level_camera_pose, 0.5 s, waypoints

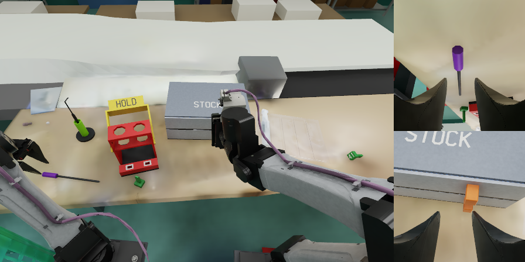R 91 496 414, -10 38 92, 99 -2 12, 40. L -475 572 319, 12 99 -1, 13 -1 99, 35. Camera 628, 2 77 64, 100 -2 0
R523624354490538592599498512040 L381643330512599499513499599035

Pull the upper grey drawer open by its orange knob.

R527627354499535594600500501042 L381643330512599499513499599036
